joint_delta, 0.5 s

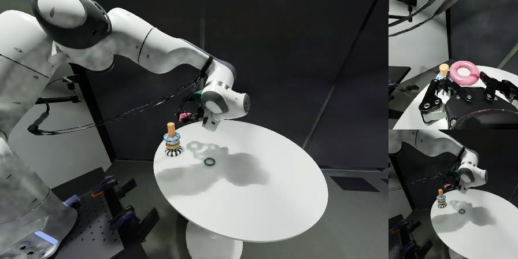R joints 10 44 -39 -92 77 74 41, 621 16 221, -3 91 -42, 100 3 0, 87. Camera 187 -487 513, 60 63 -49, 72 -70 -2

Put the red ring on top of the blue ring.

R569415478360474546462490
